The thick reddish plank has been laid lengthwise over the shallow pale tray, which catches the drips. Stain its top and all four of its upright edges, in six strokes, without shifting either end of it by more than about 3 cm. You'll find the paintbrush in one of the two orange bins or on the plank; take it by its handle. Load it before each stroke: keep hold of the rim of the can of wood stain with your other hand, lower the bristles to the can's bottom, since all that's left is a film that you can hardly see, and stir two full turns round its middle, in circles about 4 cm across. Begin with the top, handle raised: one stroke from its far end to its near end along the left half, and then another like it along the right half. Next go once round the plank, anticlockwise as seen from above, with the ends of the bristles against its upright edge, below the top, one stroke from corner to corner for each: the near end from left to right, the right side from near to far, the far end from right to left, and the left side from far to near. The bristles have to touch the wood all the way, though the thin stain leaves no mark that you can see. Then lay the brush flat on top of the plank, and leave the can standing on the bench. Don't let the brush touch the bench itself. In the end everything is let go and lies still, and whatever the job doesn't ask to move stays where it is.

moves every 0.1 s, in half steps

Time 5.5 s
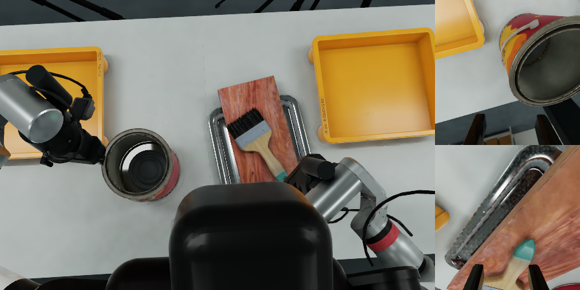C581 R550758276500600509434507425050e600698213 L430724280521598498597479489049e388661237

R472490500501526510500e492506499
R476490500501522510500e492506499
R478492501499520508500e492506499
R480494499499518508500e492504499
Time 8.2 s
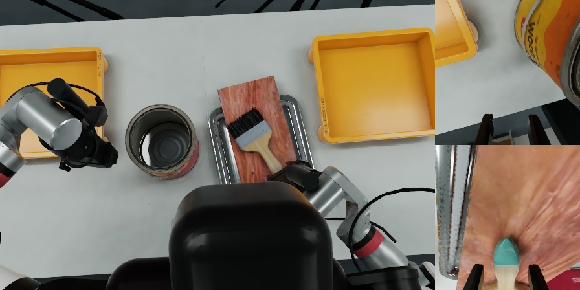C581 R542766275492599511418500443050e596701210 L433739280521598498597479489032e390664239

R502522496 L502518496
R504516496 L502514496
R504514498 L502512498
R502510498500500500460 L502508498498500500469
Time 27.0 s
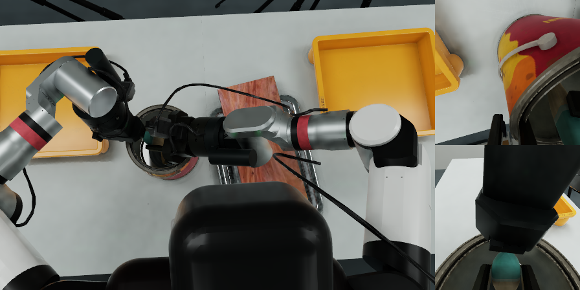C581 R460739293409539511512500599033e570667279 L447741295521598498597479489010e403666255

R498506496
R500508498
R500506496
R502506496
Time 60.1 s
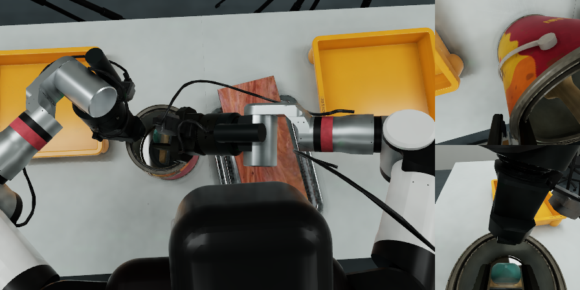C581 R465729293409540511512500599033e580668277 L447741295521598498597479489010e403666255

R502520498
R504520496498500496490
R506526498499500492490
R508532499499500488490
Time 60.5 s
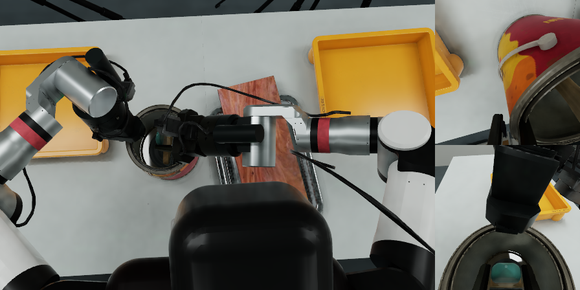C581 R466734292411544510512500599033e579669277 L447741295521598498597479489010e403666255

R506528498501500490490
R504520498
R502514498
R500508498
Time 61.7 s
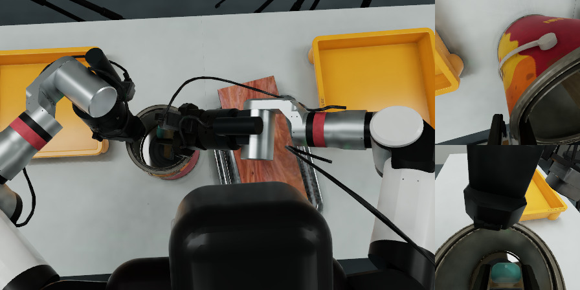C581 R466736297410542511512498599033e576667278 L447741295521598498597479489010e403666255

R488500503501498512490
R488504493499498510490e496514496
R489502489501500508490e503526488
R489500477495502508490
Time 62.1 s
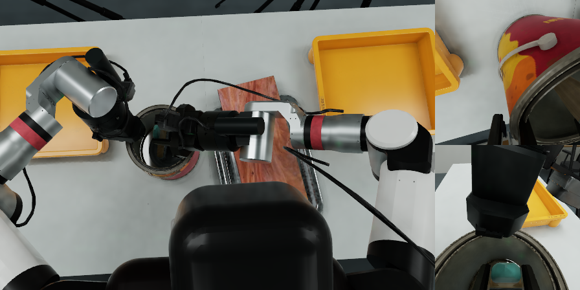C581 R463736296407535511512499599033e576670277 L447741295521598498597479489010e403666255

R492502469498500506490
R494500470498500502490
R498500468496500498490
R504496474496500496490
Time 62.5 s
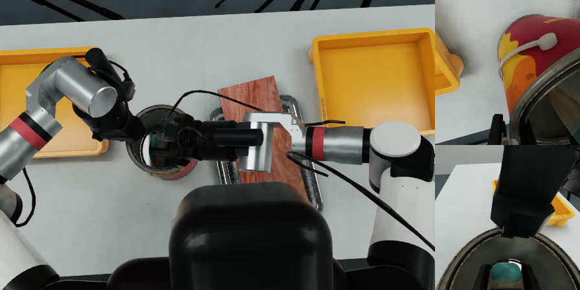C581 R463736290407536511512500599033e578676273 L447741295521598498597479489010e403666255

R508498476496500494490
R511500487497500490490
R512498495499500488490
R512496507501500490490
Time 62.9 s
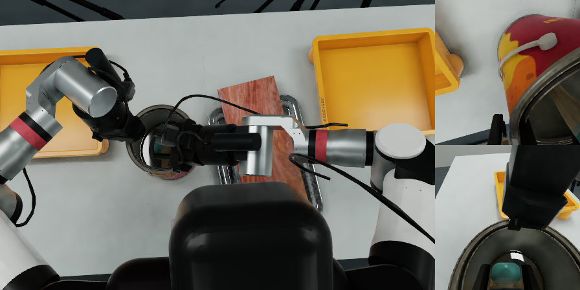C581 R465737288410543510512501599033e580676273 L447741295521598498597479489010e403666255

R511496513501498492490
R511500521501498492490
R510502529502500494490
R504500530504500498490
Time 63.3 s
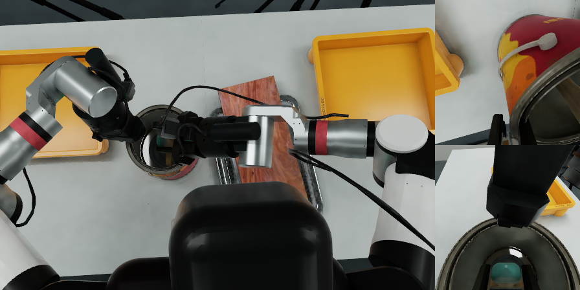C581 R467737292412546510511500599033e579671276 L447741295521598498597479489010e403666255

R502500528504500502490
R498498524504500506490
R495498520503500508490
R491500511503500508490
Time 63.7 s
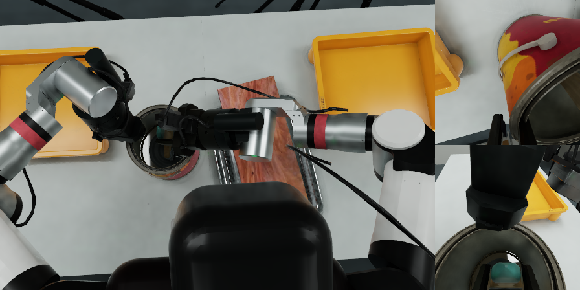C581 R466736297410542511511498599033e577669277 L447741295521598498597479489010e403666255

R488500505501500510490
R486502493499500512490
R489504487499500510490
R491504477499500508490
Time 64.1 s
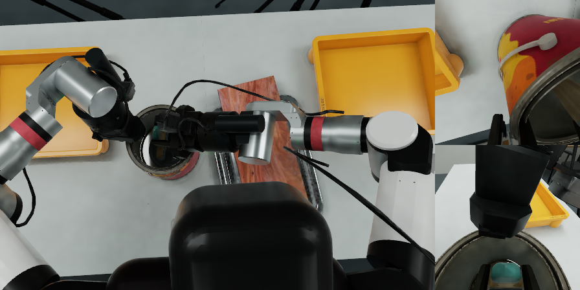C581 R463736296407535511511499599033e576671276 L447741295521598498597479489010e403666255

R494502474
R496500470496500502490
R498498470494500500490e511526481
R504498474496500494490
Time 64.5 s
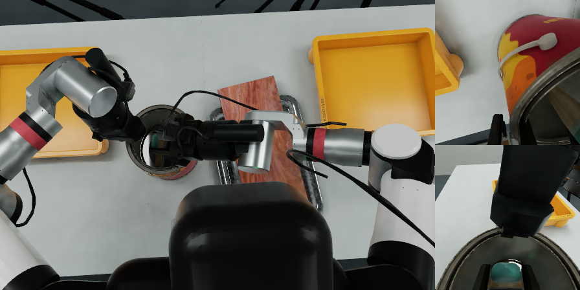C581 R463737290407536510511500599033e579678272 L447741295521598498597479489010e403666255

R506498476497500492490
R509496487497500492490
R511498493499500490490
R514498505501500490490
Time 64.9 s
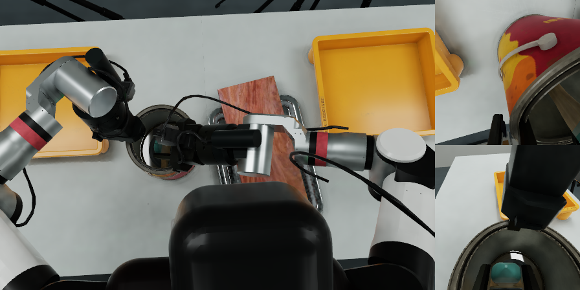C581 R465737288410543510512501599033e580679271 L447741295521598498597479489010e403666255

R511496513501500490490
R511500521501500492490
R508500525502500496490
R506502528
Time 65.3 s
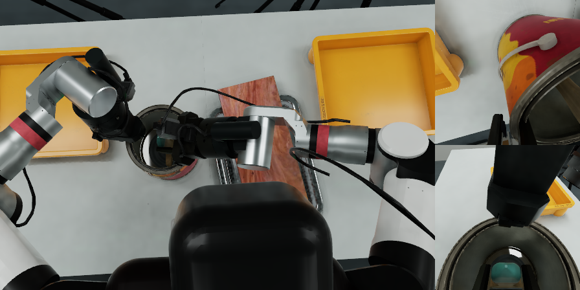C581 R467737292412546510512500599033e580676273 L447741295521598498597479489010e403666255

R502498528504500502490
R497488512502498506490
R496480496500500506490e508494501
R495474488501500508490
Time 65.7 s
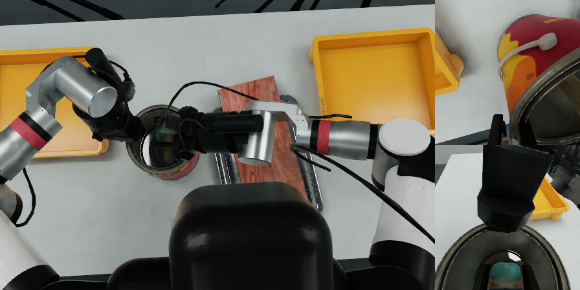C581 R466734294410543511512500599033e580674274 L447741295521598498597479489010e403666255

R493474486501500508490
R499476492
R500472496
R500470500
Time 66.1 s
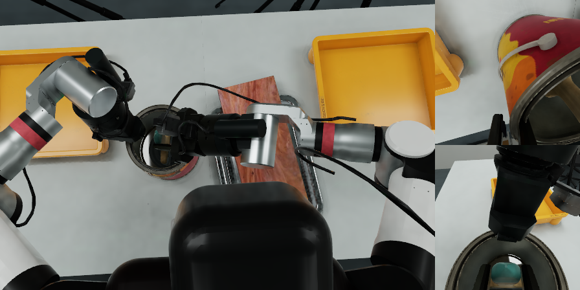C581 R466729292409541511512500599033e582674273 L447741295521598498597479489010e403666255

R498468500
R500466500
R500470500
R500472500
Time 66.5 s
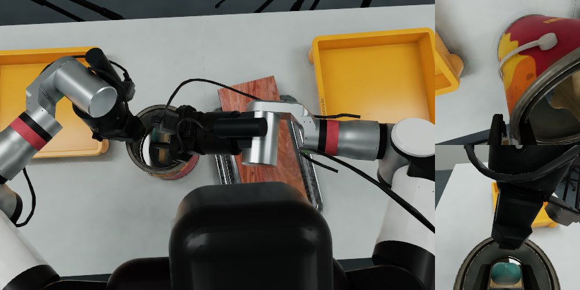C581 R466723292409541511512500599033e583671274 L447741295521598498597479489010e403666255

R500470500
R500468502
R498466500
R500468500
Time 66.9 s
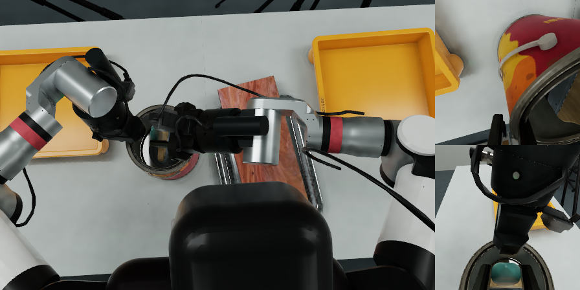C581 R465717292409541511512500599033e584669275 L447741295521598498597479489010e403666255

R500468500
R500468500
R498472500
R500472500
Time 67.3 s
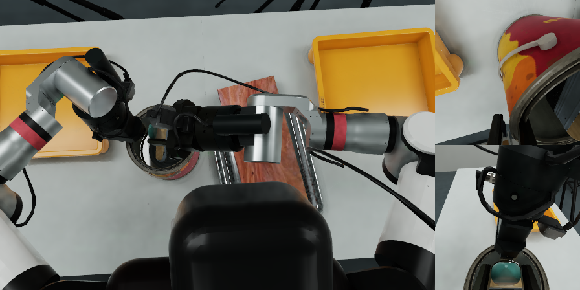C581 R465712293409541511512500599033e584666276 L447741295521598498597479489010e403666255

R502470500
R500466500
R500468500
R500468498
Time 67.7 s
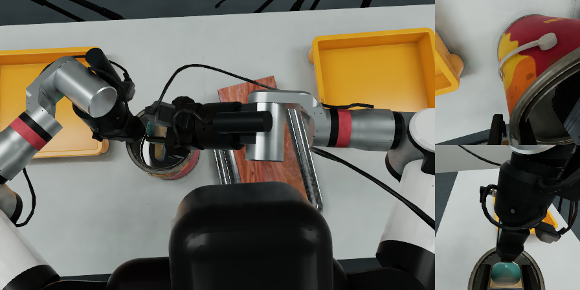C581 R466706293409541511512500599033e585663277 L447741295521598498597479489010e403666255

R500468498
R498468500
R500472500
R500472500
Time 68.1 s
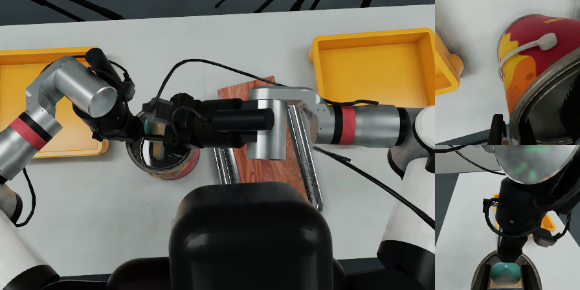C581 R465700293409541511512500599033e585660278 L447741295521598498597479489010e403666255

R500470500
R500468500
R500468498
R500468498
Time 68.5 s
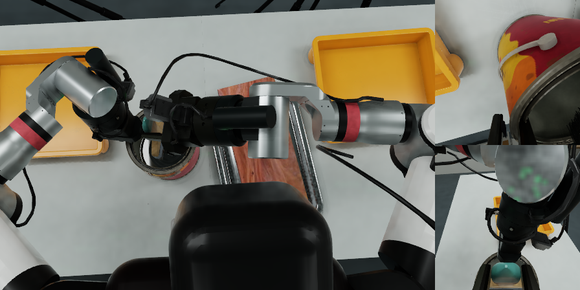C581 R465695292409541511512500599033e585657278 L447741295521598498597479489010e403666255

R500468500
R500468500
R500472500
R500484500
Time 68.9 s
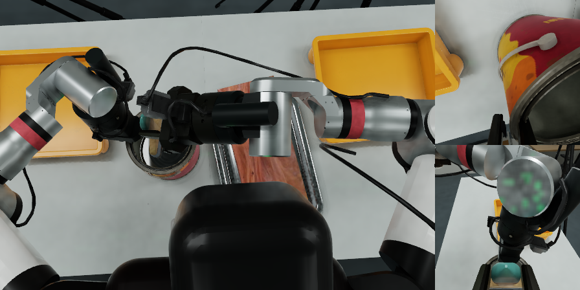C581 R465689293409540511512500599033e585654279 L447741295521598498597479489010e403666255

R502494500
R502500498
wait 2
R506496506500502506490e510504495
R520492527499510518490e535518480
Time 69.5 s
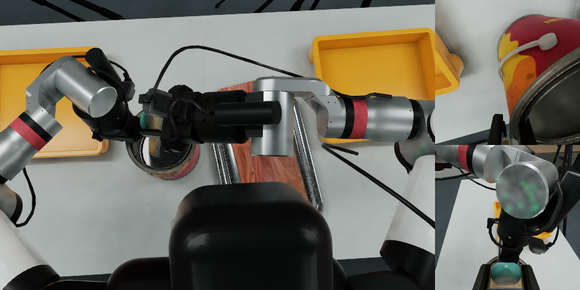C581 R466688294408537512513500599033e588654278 L447741295521598498597479489010e403666255

R545490549500520530490e565530462
R567490552500524534490e580532445
R577492543502522532490e580524439
R572494529504516526490e568516444
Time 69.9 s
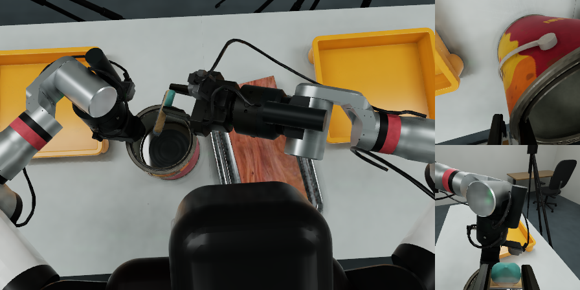C581 R479685304405514527527503596033e601659269 L447741295521598498597479489010e403666255

R549500513503510514490e543508461
R522502503500504506490e517502483
R504498498
hold
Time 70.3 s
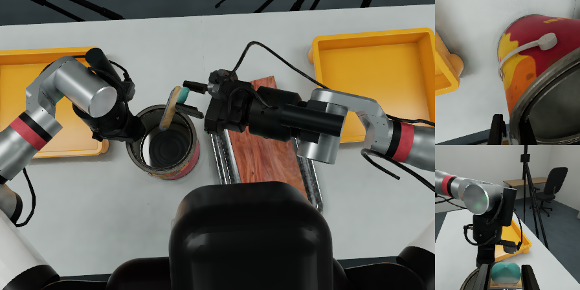C581 R483684305405509529530504595033e606660264 L447741295521598498597479489010e403666255

hold
hold
R504502506500502502490e500504498
R506502524502506506490e500512494
R515502549503512512490e501524490
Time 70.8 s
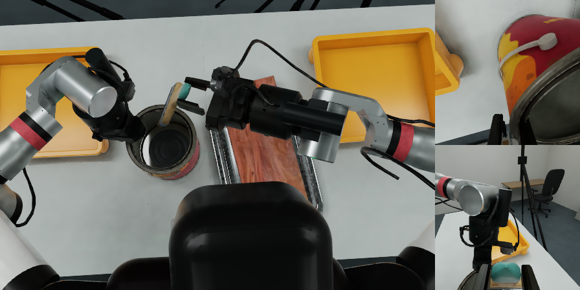C581 R484684308405506532532504595033e606662263 L447741295521598498597479489010e403666255

R527502570505518518490e501534484
R544512585507522522490e501542478
R562524592508526525490e502548472
R578538589509528523490e501558462
